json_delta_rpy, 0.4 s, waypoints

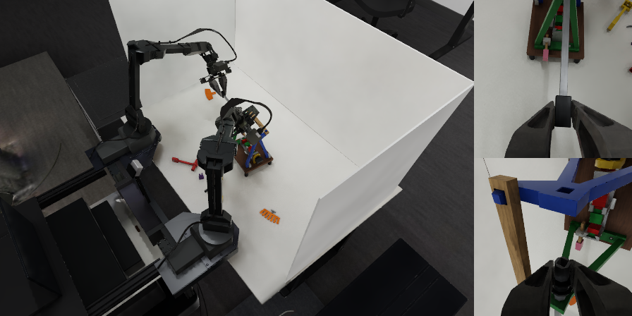R 362 -15 214, 53 17 -83, -85 11 -52, 14. L 394 210 215, -7 -67 -74, -100 8 1, 15. Camera -222 -696 1231, 36 46 -81, 79 -61 0

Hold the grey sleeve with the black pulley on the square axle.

{"right": {"position": {"x": 0.9, "y": 2.3, "z": 2.4}, "rotation": {"roll": 0.1, "pitch": -0.1, "yaw": 0.1}, "grip": 0.00}, "left": {"position": {"x": 0.5, "y": 0.7, "z": 2.1}, "rotation": {"roll": 0.3, "pitch": -0.4, "yaw": 0.0}, "grip": 0.00}}
